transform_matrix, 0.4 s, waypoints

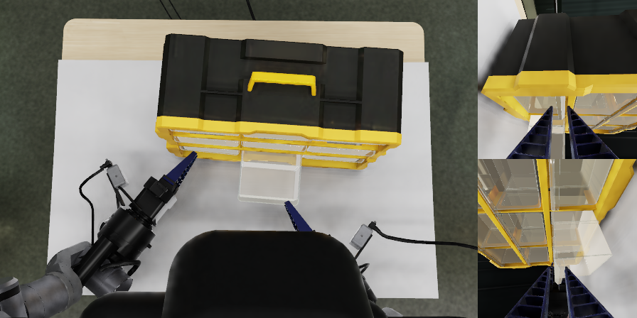R 221 -101 101, 88 46 -4, -3 -3 -100, 22. L 316 86 99, 81 -58 -4, 3 -3 100, 22. Camera 134 -5 1233, 16 0 -99, 0 -100 0
right matrix: 0.465 -0.034 0.884 0.221 -0.885 -0.031 0.464 -0.101 0.011 -0.999 -0.045 0.101; gripper: 0.022
left matrix: 0.580 0.029 0.814 0.316 0.815 -0.034 -0.579 0.086 0.011 0.999 -0.044 0.099; gripper: 0.022

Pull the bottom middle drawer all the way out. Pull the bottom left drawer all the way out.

right matrix: 0.469 -0.038 0.883 0.226 -0.883 -0.030 0.468 -0.101 0.009 -0.999 -0.048 0.100; gripper: 0.000
left matrix: 0.575 0.032 0.818 0.320 0.818 -0.034 -0.574 0.085 0.010 0.999 -0.046 0.098; gripper: 0.000
